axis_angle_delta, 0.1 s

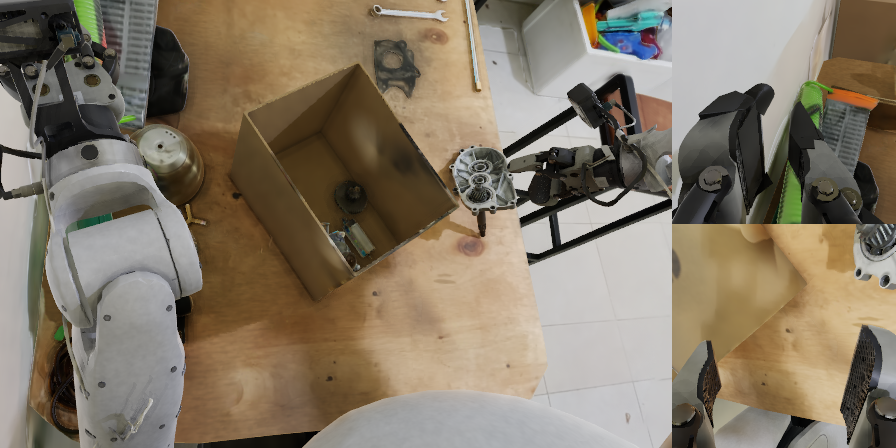R 427 -323 224, 22 47 -86, -26 -82 -51, 67. L 487 304 419, 95 31 0, 31 -95 0, 7. Camera 151 192 848, 29 -30 -91, -9 -96 28

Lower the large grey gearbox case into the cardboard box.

right position: 0.5 -2.8 -2.4; rotation: 0.20 0.02 -0.98 8.2; gripper: 6.8
left position: 0.0 0.0 0.0; gripper: 0.7
